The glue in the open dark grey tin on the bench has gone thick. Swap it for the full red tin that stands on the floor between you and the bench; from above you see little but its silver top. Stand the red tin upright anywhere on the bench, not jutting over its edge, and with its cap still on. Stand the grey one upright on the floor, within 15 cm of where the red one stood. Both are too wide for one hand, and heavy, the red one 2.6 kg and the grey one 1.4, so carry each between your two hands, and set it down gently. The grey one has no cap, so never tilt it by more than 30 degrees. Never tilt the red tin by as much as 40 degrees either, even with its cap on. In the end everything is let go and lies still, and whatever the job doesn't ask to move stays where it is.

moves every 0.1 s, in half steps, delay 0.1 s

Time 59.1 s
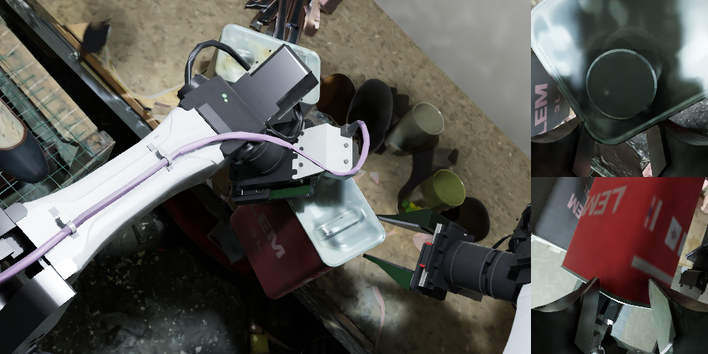C557 R607653311459581542482538409050 L574664328574567505501507400046

R419364533542482565500 L647222412545576390500
R419364533543482567500 L648222408545578390500
R418364531543484567500 L648222408545578390500
R420366531543484567500 L649222406545578390500
R420366531543486567500 L651220401545578390500
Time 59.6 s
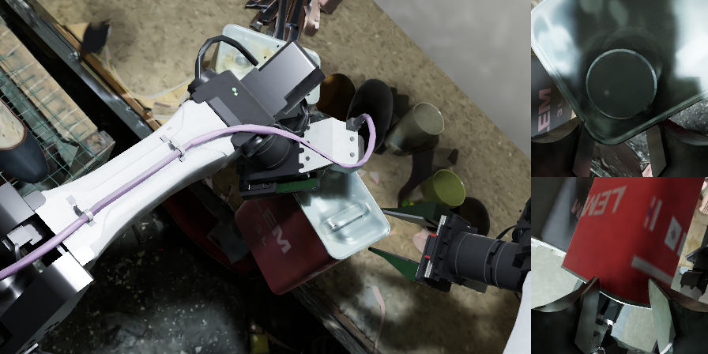C557 R610654314459582540483537409050 L577665331574567505502506400046

R420364531543486567500 L652220399545580390500
R420364531543486567500 L654218399545580388500
R420364531543486567500 L654218397545580388500
R420364531543488567500 L655218392545580390500
R420364529541488568500 L655218390545582390500
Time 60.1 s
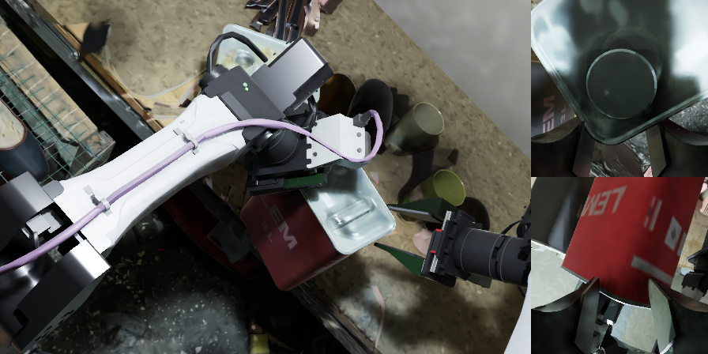C557 R613654316459582540483536408050 L580665333574567505501505400046

R420364529541488568500 L654216388545582390500
R418364529541490568500 L654216384543582390500
R418366527541490568500 L653216381543582390500
R418366527541490568500 L653216379543582390500
R416366530541490568500 L652214377543582390500
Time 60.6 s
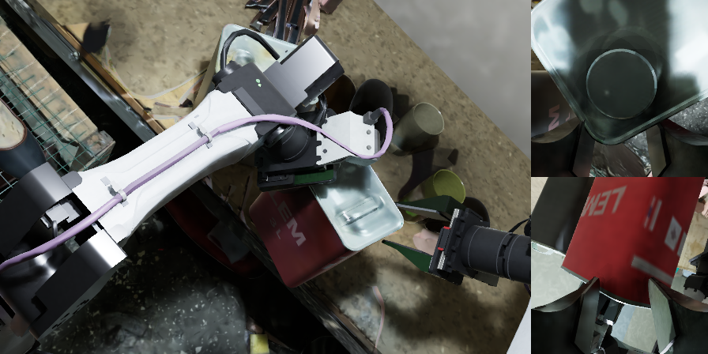C557 R616654317460582541481537409050 L584665334574567504500506400046

R416364530541490568500 L654214376543584390500
R416364530541490568500 L656212372541584391500
R416364530541490568500 L653212370541584391500
R412366528541490568500 L651212367541584391500
R407366525539490568500 L645212362541584391500
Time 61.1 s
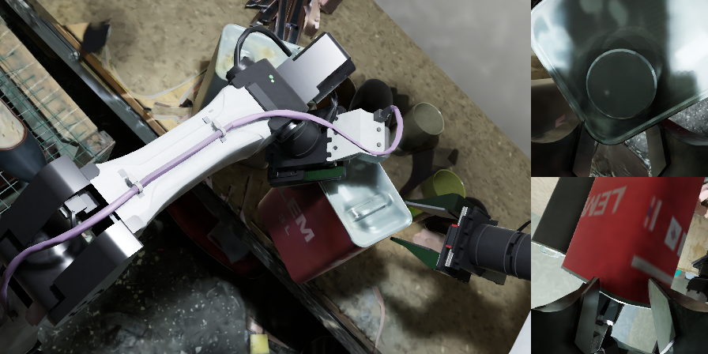C557 R619654318461582542480538409050 L587665336574567503499506400046

R407366525539490568500 L645210360541584391500
R403366526539490568500 L641210358541584389500
R401366524539490568500 L641212358539584391500
R401368524539488570500 L637212357539584391500
R401368524539488570500 L637212357539584391500
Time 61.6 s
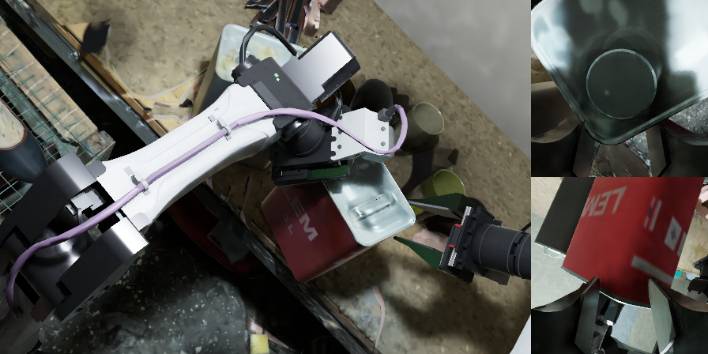C557 R621653319462582543480538410049 L588665337574567503498507400046

R399368525539488568500 L637214357539582389500
R398368523541488568500 L637212357539582389500
R398366523541488568500 L637212357541582389500
R399366525541488568500 L637212357541582389500
R403370526541488568500 L641212358541584389500
R406374529542488565500 L645212358538584387500
R412378532542488565500 L651212359540586387500
R417380535542488563500 L658214361540586385500
R421382537542488563500 L662214361540586385500
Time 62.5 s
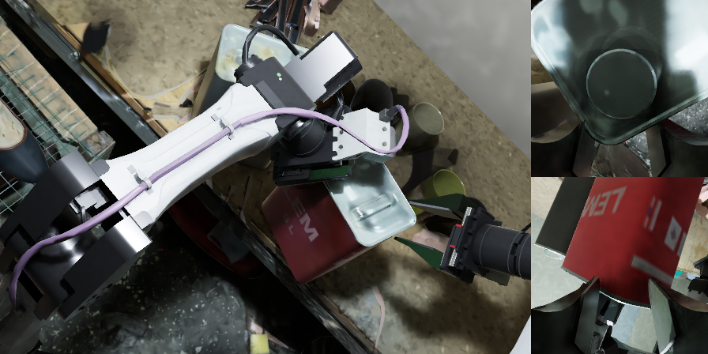C557 R622654319462582542479537409049 L589665337574567502498506400046

R421380537542490561500 L663214358540588385500
R423376536544492561500 L665210358540588385500
R423372536545492559500 L665208356540588383500
R421370537546492561500 L664208352538588385500
R419370537546492561500 L662210350536588386500
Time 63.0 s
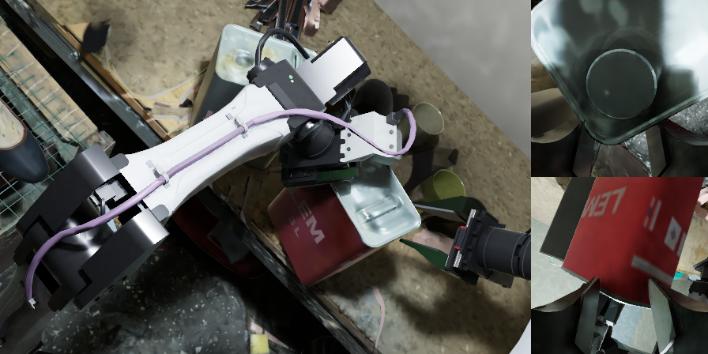C557 R626656319463583542478536409049 L593667337574567501496505400046

R421370537544492561500 L661210347536588388500
R419370535544492561500 L658210343534588388500
R417368534544494561500 L658210341534590388500
R414368532542494561500 L655210337534590388500
R412368532542494561500 L653210334533590390500
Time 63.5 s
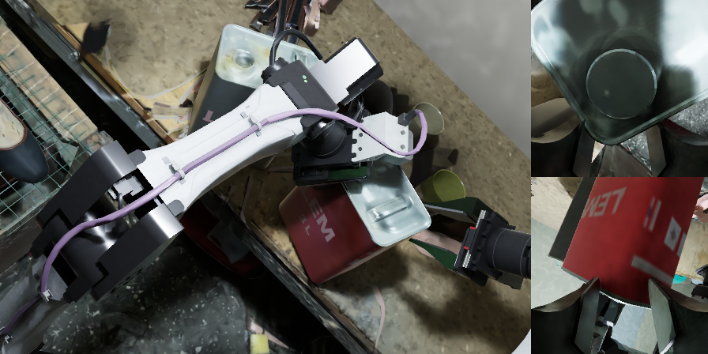C557 R630656319465583543476537410049 L598667339574567500494506400046

R411368535542494563500 L650208332531590391500
R410368533542494563500 L648210331531590391500
R408368533542492563500 L647210327529590391500
R406368533542492563500 L645210325529590391500
R406368533542492563500 L645212323527590391500
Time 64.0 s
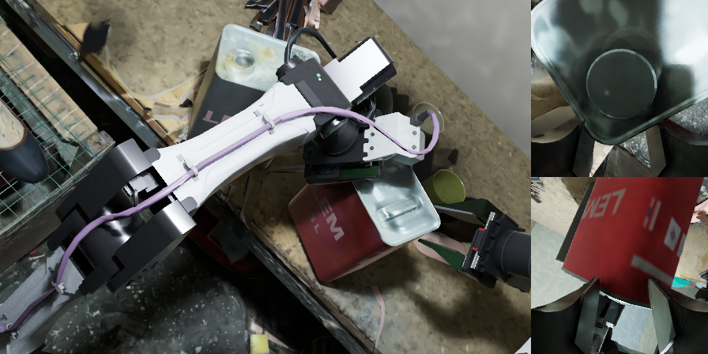C557 R633655320467583545474538411049 L602667340574567499492507401046

R406370533544492561500 L642212320527590391500
R404370532544492561500 L642214318527590391500
R405372534544492561500 L641214316525590392500
R407372535544492561500 L641214314525590392500
R407372537543492559500 L641216314525588392500
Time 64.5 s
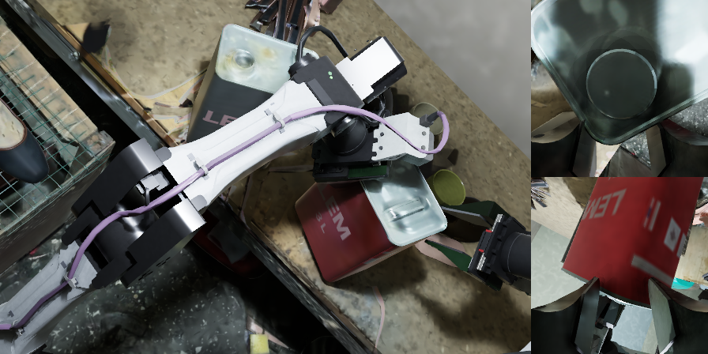C557 R637655319469583546472538412049 L606666340574567497490507401046

R407372537545492559500 L640216312525588392500
R407372537545492559500 L638216310523590392500
R410374539545492559500 L640216310523590392500
R410374541545492557500 L640218308523588392500
R408376541547492556500 L637218306521588392500
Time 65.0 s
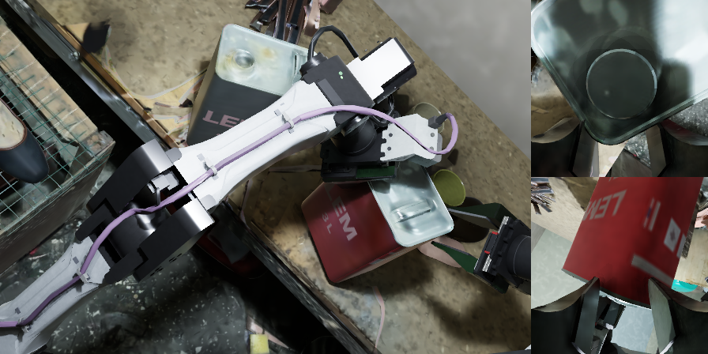C557 R639655319471584546470538412049 L609666340574567496488507401046

R408378541547492556500 L637220304521588392500
R410380543547492556500 L639220304521588392500
R411384545545492555500 L641222303521588392500
R411388545545492555500 L643224305521588392500
R413392546547492555500 L647220304522586388500
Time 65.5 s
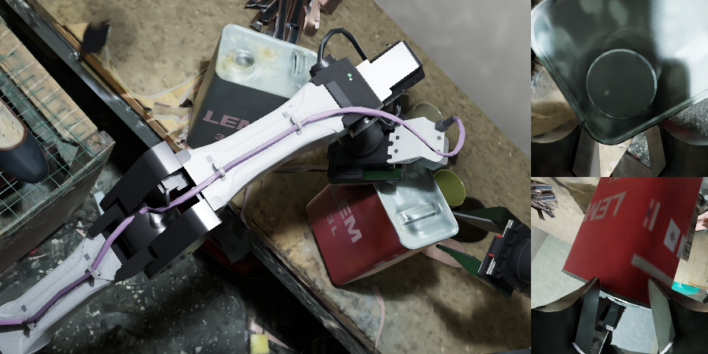C557 R642656318473585546468537413049 L612667340573568494486506401046

R411392547547490555500 L650216306524586386500
R409394547547490555500 L650220306522586386500
R409398549547490555500 L652224308522586386500
R407400549547490555500 L649234304520584389500
R403400548547488555500 L647240302519584391500
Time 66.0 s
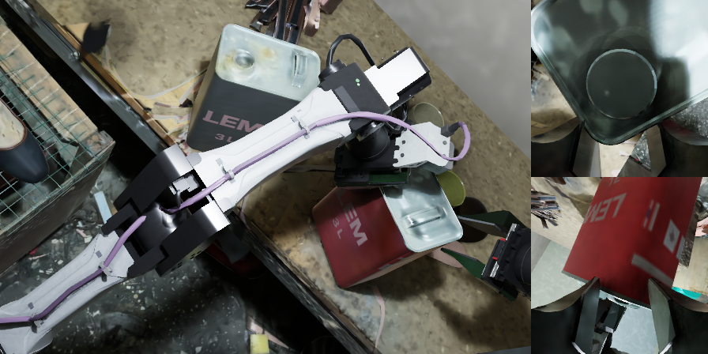C557 R646658317476586545468537413049 L616670340573568493485506401046

R401400551549488554500 L645236303520582389500
R402404553549488554500 L645234303520582389500
R402404553549488554500 L645230305520582389500
R398400553549488556500 L641222303522582388500
R398404555547488555500 L638234308519580391500
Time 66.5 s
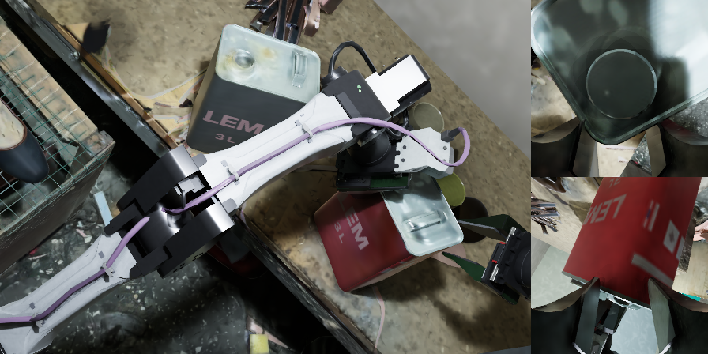C557 R647660317478587545467537413049 L617671339573567492485506401046

R400410555544486553500 L637244312515578396500
R402418554540486552500 L634260319512576398500
R405426556533486549500 L633274325509574403500
R409432559529486546500 L630288334503570408500
R412440561524486544500 L627300340500568411500
R412444565520484541500 L625310349496566413500
R414450563513486538500 L622318356494566414500
R415454560511486537500 L621324360493566416500
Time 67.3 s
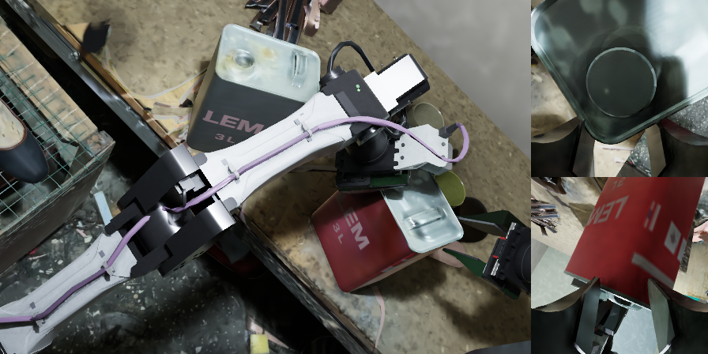C557 R648660319478588543469536412049 L617672340574567493488502401046

R415458558506486535500 L618332365493564418500
R410462555505486536500 L610342370492562422500
R408466553505486536500 L605354375489558429500
R407470549503488538500 L598368380488556433500
R407476546503488538500 L595380383489552439500
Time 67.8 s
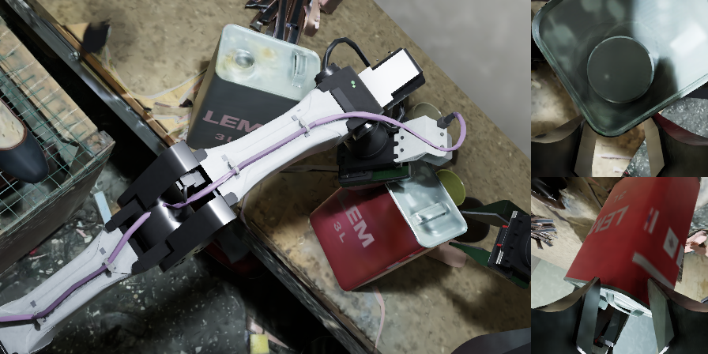C557 R652661322485592536472531409048 L619672342577562490489498401044

R406478542503490538500 L589392388490550445500
R408482539503490538500 L584404393491546449500
R407480537503490540500 L584404393491546451500
R407480537506490542500 L584404393493546450500
R407480537506492542500 L584404393493546450500
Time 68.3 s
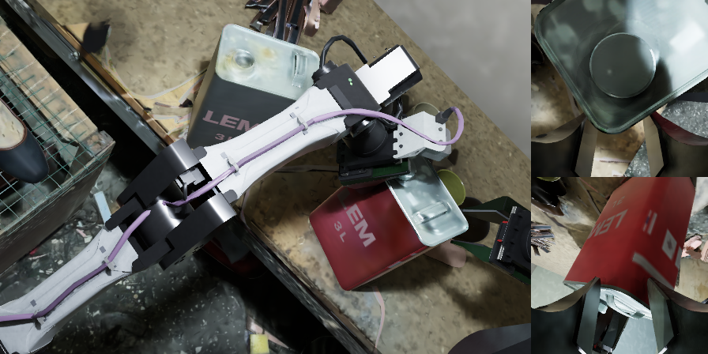C557 R653661322487593534473529408047 L620672342578561489489496401043

R407480537506492542500 L584404393493546450500
R407480537506492542500 L586404393493546450500
R407480537506492542500 L584404393493546450500
R407480537508492541500 L584404393493546450500
R407480537508492543500 L584404393493546450500
R419484533507492537500 L575416407494540456500
R430488529506492531500 L565430423495534462500
R442490525505494526508 L554444439497526470508
R455494520504494520500 L541458456498520478500
R466496516503496514500 L529472468497514484514
R478498512501496508500 L517484483499508492500
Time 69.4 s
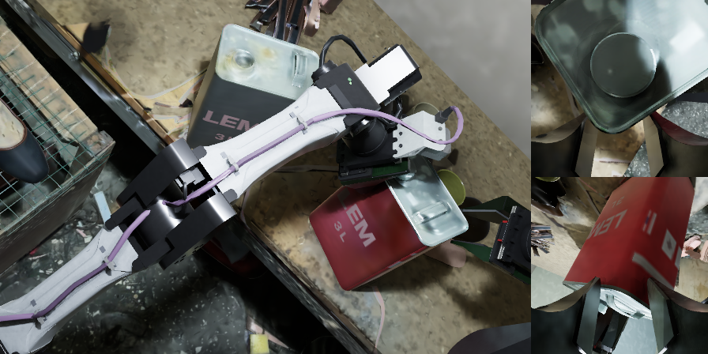C557 R653661322487593533473529408047 L620672342579561488488495401047

R487498508501498504514 L507492493501504496500
R496500503500498502509 L496500509502498502495
R498500502500498500522 L496500509502498502513
R506502497498500500515 L495498507502498502514
R506502497498500500523 L497496507504498499528
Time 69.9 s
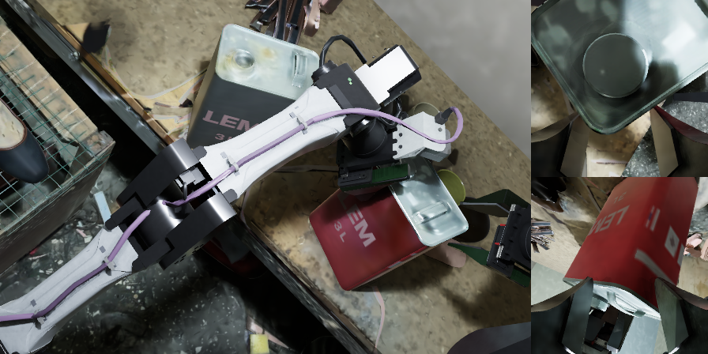C557 R652660323485593534474530408073 L619672340578561486487493401069

R506502497498500498514 L502494510506498497518
R504502497496500499508 L502494510506498497511
R506502497 L502492510506498497500
R506502497 L502490510506498497500
R504504497 L504490509506498497500
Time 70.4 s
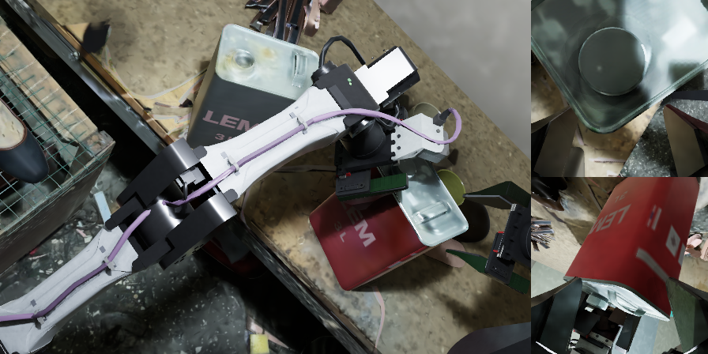C557 R652660324486592535474531408086 L619673340578561485487492401086

R503506495 L504490509506498497500
R501510496 L503490508506498497500
R501508494 L503490508506498497500
R501506494 L503490508506498497500
R501504494 L501492506
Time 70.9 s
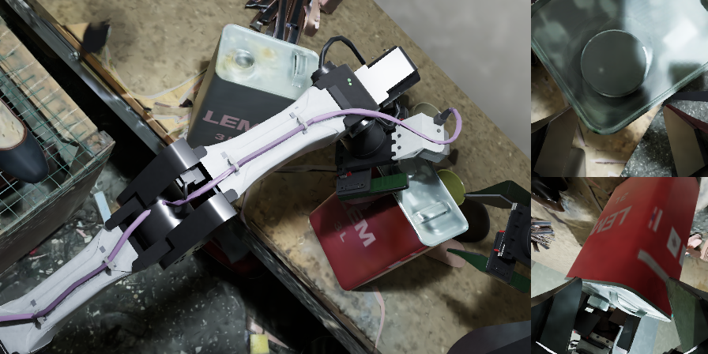C557 R652660324485593534474530408086 L619672341578561486487493401086

L499492504
L497492505
L498488502
L498486500
L500486500
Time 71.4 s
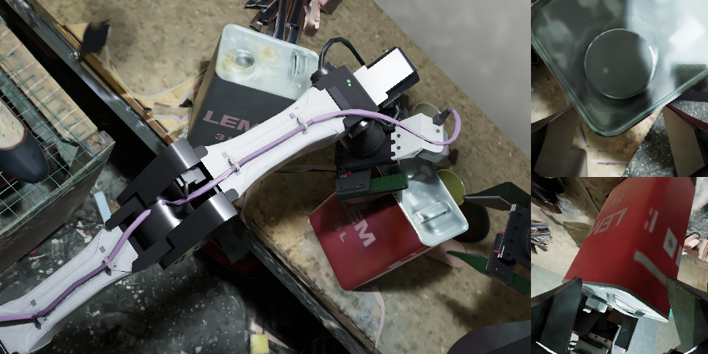C557 R652661323486593533474529408086 L619673341578561487488494401086

L498488500
L500492500
L500494500
hold
hold
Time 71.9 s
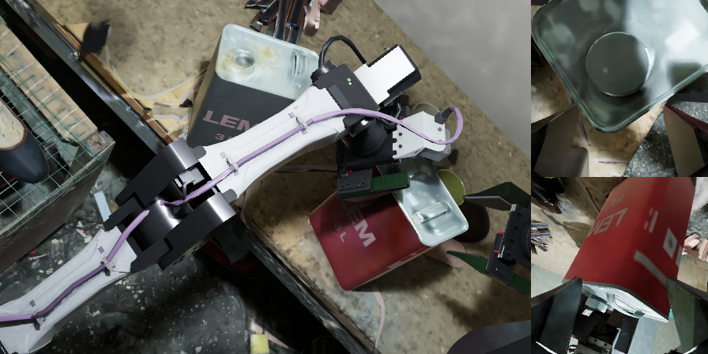C557 R652661323486593533474529408086 L619672341579561488488495401086

hold
R500490498505498495500 L492490503498498500500
R501482496508496490500 L485480507498496498500
R501464492514492479500 L470462512493490497500
R500446488519488472500 L455444518491486498500
R492426489527480460500 L436432526485478497500
R486414492532472451500 L426432528479472498500
R479412506535462447500 L423434526471470497500
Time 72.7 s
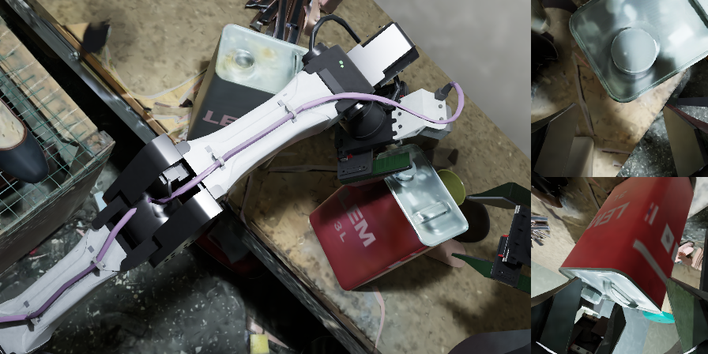C557 R651654321493592538486537408086 L613660347582557496498495400086

R473416519537452445500 L423442524465468498500
R462424537539442444500 L423454524459466497500
R458426548542434441500 L423454524456466494500
R454430557544428441500 L421450523452464491500
R446432563546424441500 L419448523449462489500
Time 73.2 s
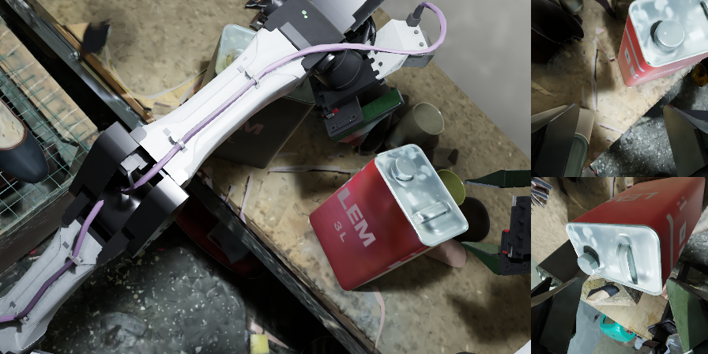C557 R643644325501586552529549418086 L597648357584553508522480405086

R441442568546420443500 L419458525445462488500
R440450570546418443500 L421466527443462488500
R437462568545420445500 L423474526441462486500
R437472568543420447500 L423476524438460485500
R437478568542422450500 L425486522436460485500
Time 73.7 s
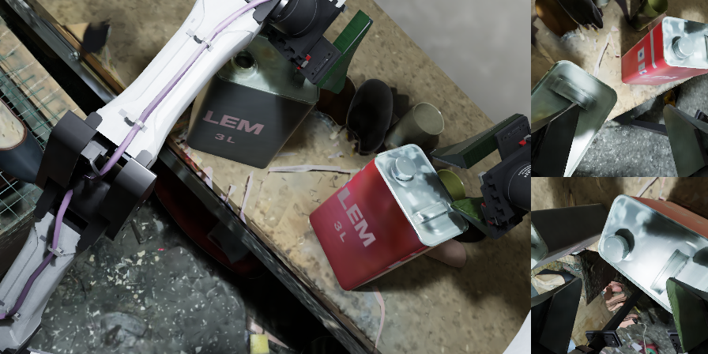C557 R631642335495578563572547449086 L582641367584550519544456421086

R439480568542422450500 L425490522434460484500
R439488568540424452500 L425500522432462484500
R439494568536426453500 L427508522430462482500
R438506570533426455500 L429520523428462483500
R436518575531428458500 L434532528425462481500
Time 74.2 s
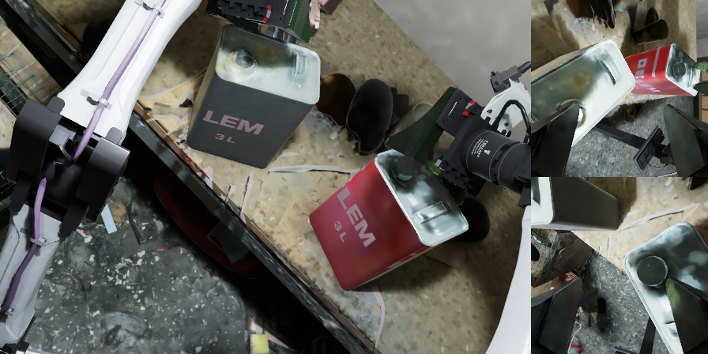C557 R617643344483572567596528495086 L565639376582550528557432455086

R433536577528428462500 L442552529419462482500
R430546576524430465500 L451574533416462483500
R433542569523436471500 L467594532414468485500
R439538564522444476500 L481612532414474485500
R449528554521456482500 L494610523423482488500
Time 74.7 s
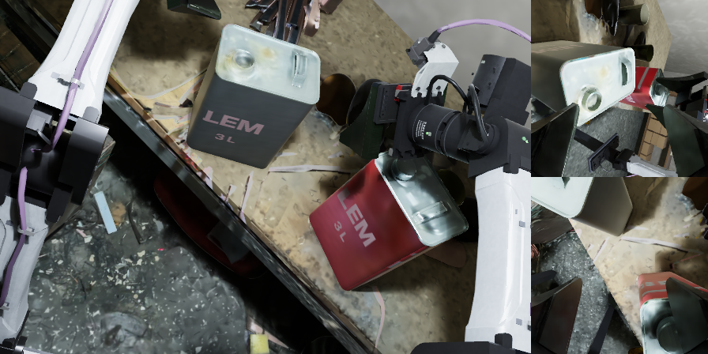C557 R604653354470573561593507537086 L553642383579552532556418496086

R458522546520464488500 L501592514435488488500
R470508536519476494500 L502564502452494491500
R479498530516484499500 L502544498466498492500
R484492525514490501500 L501536496474500493500
R484492523514492501500 L500534498477502494500
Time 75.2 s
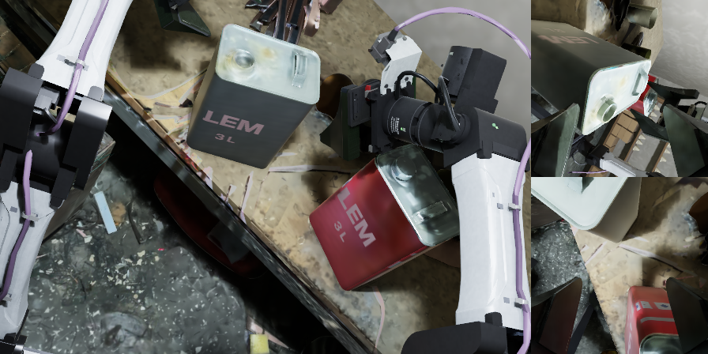C557 R599658357466574558586499551086 L553651386578557526553418520086

R484490523513492504500 L500534498479502494500
R484490523513492504500 L500534498479502494500
R485492519511494502500 L500534498481502495500
R489496516509496502500 L500528498485502497500
R494498509 L501516496492502499500
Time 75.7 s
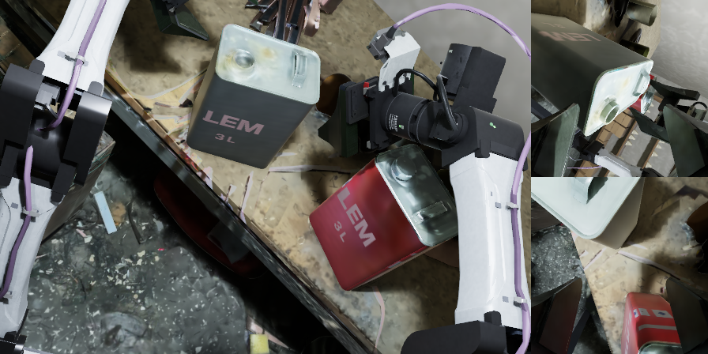C557 R598657359464571560584498553086 L553654386580556522551418525086

R499500504 L501504496
hold
hold
hold
hold
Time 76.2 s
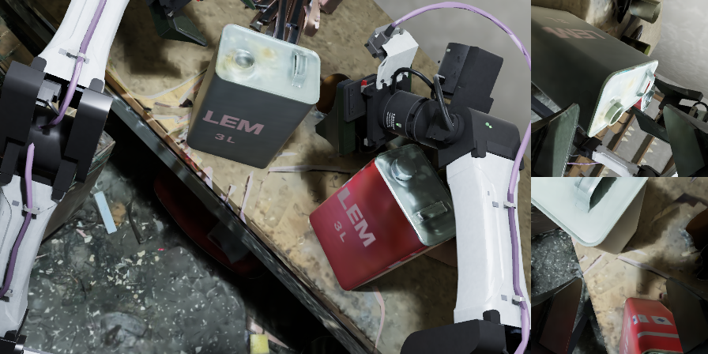C557 R597657360463570561584497554086 L553656385580557519551419528086

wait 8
R498502500498498498500 L499504504498498500500
R492508501 L496510509496496501500
R483516505495492495500 L495524515490494502500
R475524509493488493500 L491536520482490503500
R468532514490484490500 L494554523472488503500
R468532516492484487500 L496570523462484505500
R470526516493484485500 L503574514458488504500
R472526515495484485500 L507574505458490504500
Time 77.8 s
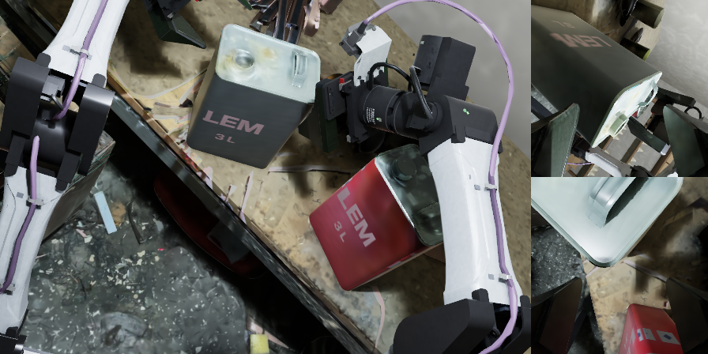C557 R591663362460573555579498561086 L553661388579559516550422537086

R475524519495484485500 L511566496462494505500
R479526518495484485500 L518558489467498506500
R482522515496488487500 L516544487475500507500
R488518510496490489500 L516538485479500506500
R495510505496494491500 L511530484483500505500
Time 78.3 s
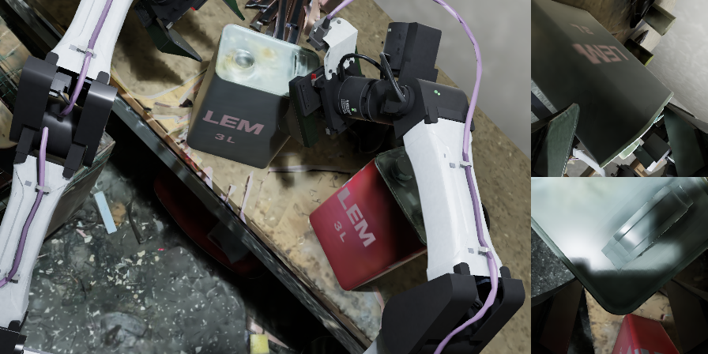C557 R585669366458577549572495569086 L555671389578562508550430551086

R501504504499496492500 L508524488487498504500
R504500499499498492500 L505524493489498506500
R504500499499500494500 L503522493489498506500
R502500500497500494500 L503514495493498505500
R502500500497500494500 L503514495493498505500
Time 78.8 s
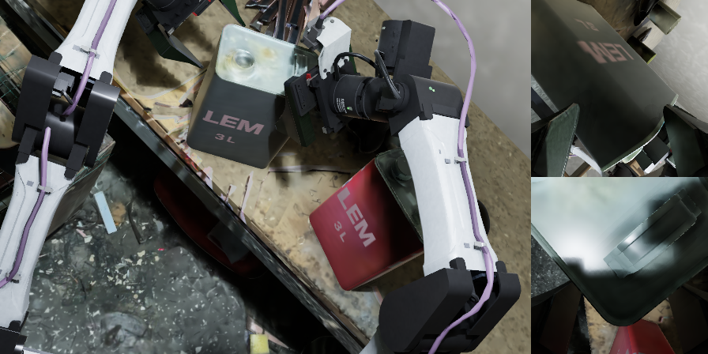C557 R584669366458577548571494570086 L555672388578562507550432553086

L503518495493500505500
R502504498 L502516498494500503500
R502504498 L500514500
L498508500
L498506500
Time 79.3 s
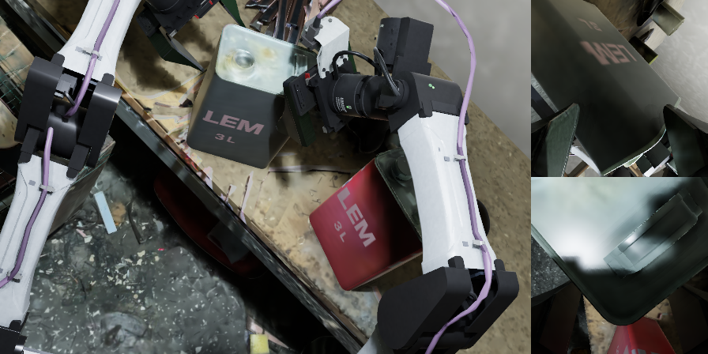C557 R585669366460579547571494570086 L556673387577564505551434554086

L498504500
L498504500
L498504500
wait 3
R498500500502500500488 L500502498500500500487
R498500502502500500487 L502500498500500500487
R496500503502500500478 L504496497500500500478
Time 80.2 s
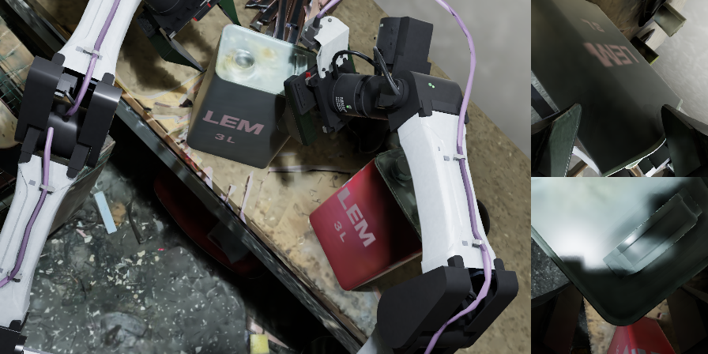C557 R585669366460579547571494570078 L556675387577564504551435556078

R497500505502500500485 L504486497506500499485
R495500507500500500487 L505482493506502499486
R493500507500500502495 L508480488508504499494
R483496509503496506500 L519458482511508494500
R471494507504494509500 L528454475511510492500
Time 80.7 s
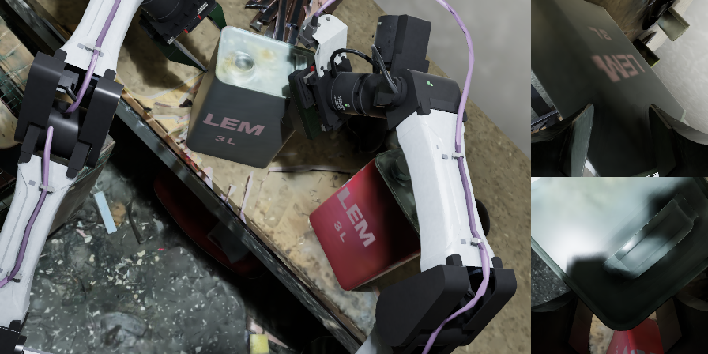C557 R584669367461579547571493570056 L556679387576565502551438560056

R452486513509488515500 L544440462510516486500
R430478519514482520500 L559430446507520480500
R411466526519474527494 L575418431504526475495
R390454532527468534494 L590404414500530467495
R379436536533464537492 L597388405499534462493
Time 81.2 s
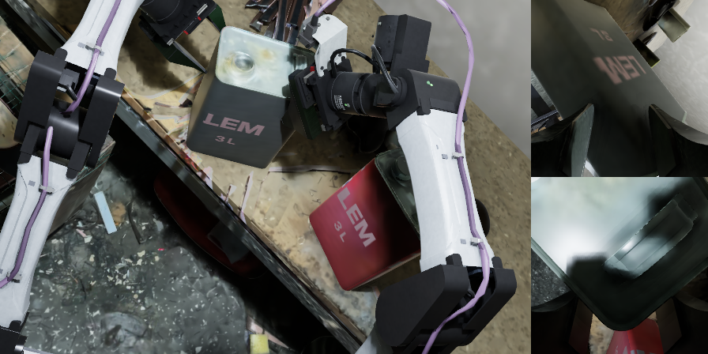C557 R584669367461579547571493570056 L556679387576565502550438561056

R367418543540460539490 L603372396498538456490
R366398545546460540490 L605356393502538453490
R364380547552458541490 L604342392503540449504
R362366548557458543490 L606332389504540444500
R360352548561458544490 L607320387506540442500
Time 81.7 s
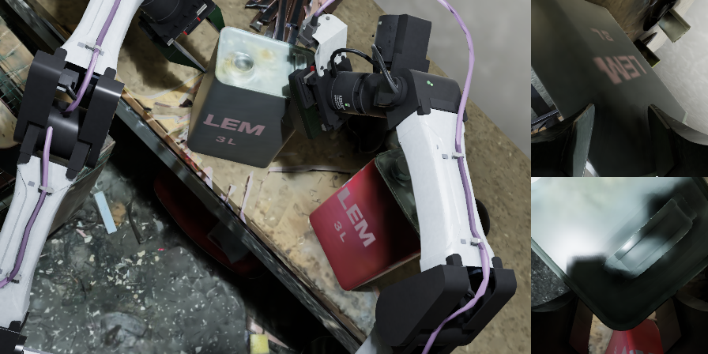C557 R584669367461579548570492571055 L556679387576565502551439561054

R361348542559460544490 L607316387508540442500
R360344536559458544490 L605312385510542441500
R361342529557458544490 L602306380511542439500
R360342522555458545490 L599298374511540439500
R358344514553458545490 L596292371509540439500
R357346508551460546490 L596288369511540439500
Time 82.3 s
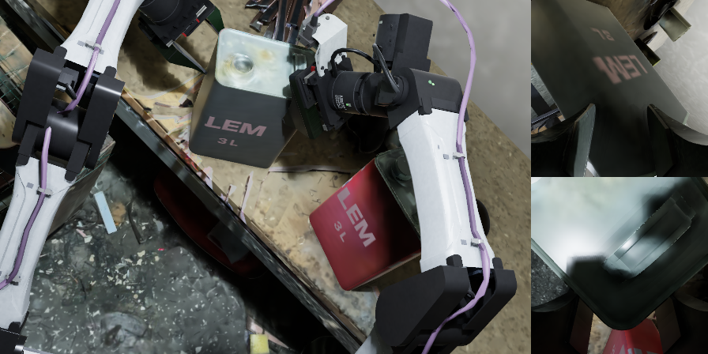C557 R584668366461579547569491572055 L555679386576565502550439561053

R357344510551460546504 L594286369511540439500
R357342508553460547500 L593282365511540439500
R359344516555460547490 L595282375513540439500
R361346519555462547490 L596284381513540437500
R362348521555462547504 L596288383513540437500
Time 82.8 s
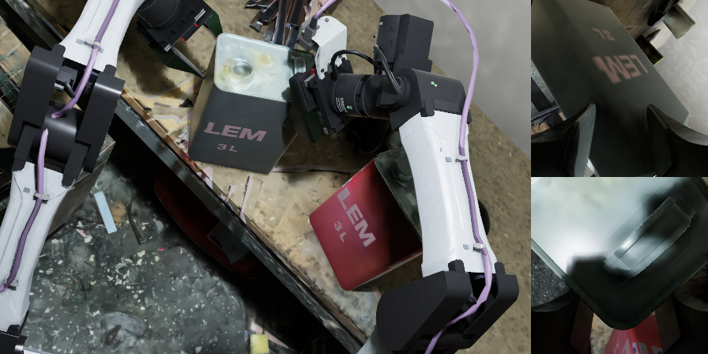C557 R584667364461580546569492572055 L555678383576565501551440562052

R362350523555462547500 L596288383513540437500
R362350523555462547490 L596288383513540437500
R362350523555462547490 L596288383513540437500
R362350523555462547504 L596288383513540437500
R362350523555462547500 L596288383513540437500
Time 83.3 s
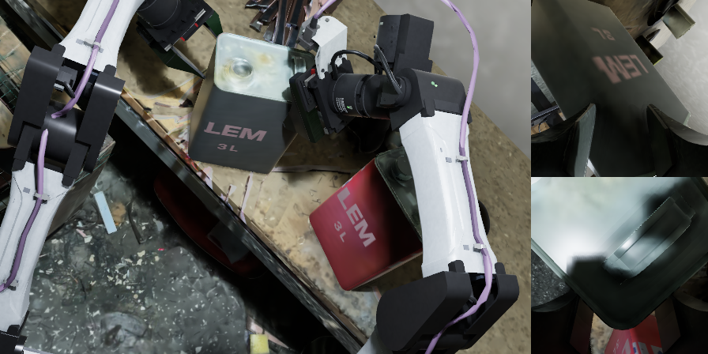C557 R584667364461580546569492572055 L555678383576565501551440562052

R359340518555462547490 L593282377511538439500
R358330512555460547490 L588274370511536439500
R356330502553460547504 L585268365514536441500
R355332496553460545500 L581262363517536440500
R357326498557460546500 L578260362517536438500
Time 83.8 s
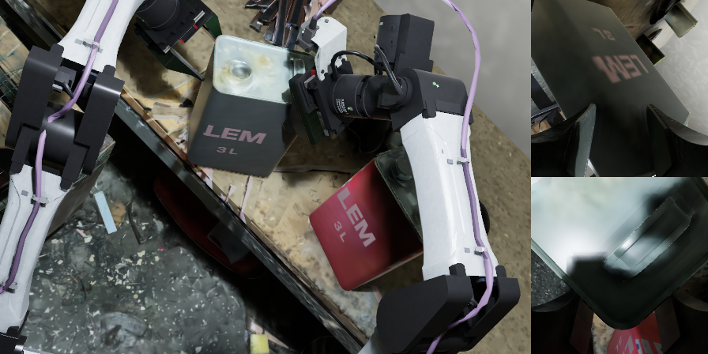C557 R583666362460580545568493573054 L554677381575566501552441562052

R357324496557460546500 L575266356515534438500
R358332491557460546500 L575276352513534437500
R360338491555460547500 L577284352513534439500
R364346492555462547500 L577292356513534439500
R366350492555462547500 L578298358513534439500
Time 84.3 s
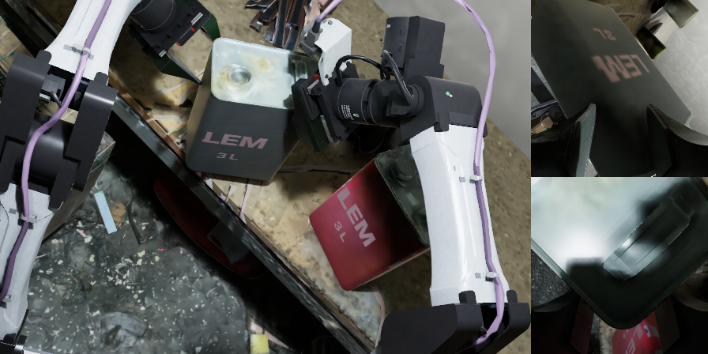C557 R581659356459579545566491574054 L551670374574567503551440561052

R368356490554462549500 L575306356511534439500
R368358490554462549500 L573310356512532441500
R370360487554462549500 L569312357512532441500
R369362485554462549500 L569314357512530441500
R373364485552462550500 L567318358512530441500
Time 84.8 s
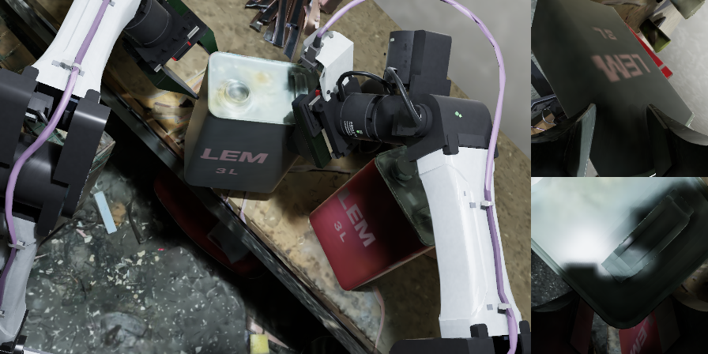C557 R579656347459579545564491576054 L549667364574567504551440562052

R375368482552462550500 L566322358512530441500
R377370482550462550500 L566326358512530441500
R376374480550462550500 L564330358512530441500
R378376478548462550500 L564334358512530441500
R380380477548462550500 L564338358512530441500
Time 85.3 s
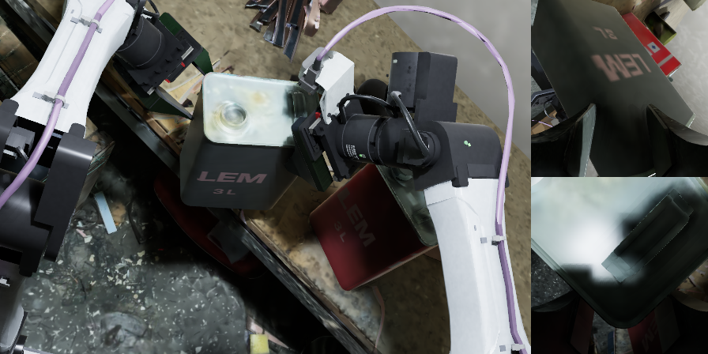C557 R577654338457579544562490578054 L547664354573568506550440563052

R384384475546462551500 L562344359512530441500
R385386474546462551500 L562348359510530441500
R388390476544464549500 L562354361510530441500
R390392475544464549500 L562358361510530441500
R392396479544464549500 L563362365510530441500
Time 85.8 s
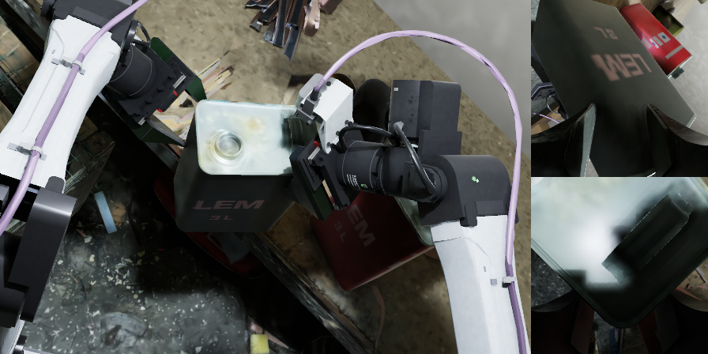C557 R576653328456579542559490580054 L545663343572568508548441565052

R393400481544464551500 L561366369512530441500
R394402489546466551500 L562370375512530441500
R393404493548466552500 L562374381514530441500
R394404501550466552500 L561378387516532440500
R396404507550466554500 L561380391516532440500
